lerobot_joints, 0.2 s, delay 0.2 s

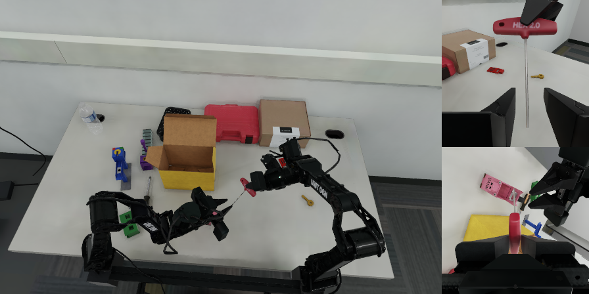R joints 17 92 54 -35 -47 -1, 264 -122 294, -2 76 -65, -42 58 70, 15. L joints -67 113 29 67 -14 -8, 208 -48 250, 58 -77 -27, -78 -62 6, 25. Camera -138 -41 1136, 55 3 -84, 9 -100 2
{"right_j1.pos": 16.9, "right_j2.pos": 92.0, "right_j3.pos": 54.5, "right_j4.pos": -35.0, "right_j5.pos": -47.5, "right_j6.pos": -0.7, "right_grip.pos": 18, "left_j1.pos": -67.0, "left_j2.pos": 113.2, "left_j3.pos": 28.5, "left_j4.pos": 67.4, "left_j5.pos": -13.5, "left_j6.pos": -7.7, "left_grip.pos": 31}

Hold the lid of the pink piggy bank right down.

{"right_j1.pos": 16.9, "right_j2.pos": 92.0, "right_j3.pos": 54.5, "right_j4.pos": -35.0, "right_j5.pos": -47.5, "right_j6.pos": -0.7, "right_grip.pos": 0, "left_j1.pos": -67.5, "left_j2.pos": 111.1, "left_j3.pos": 26.8, "left_j4.pos": 67.0, "left_j5.pos": -14.0, "left_j6.pos": -8.1, "left_grip.pos": 32}
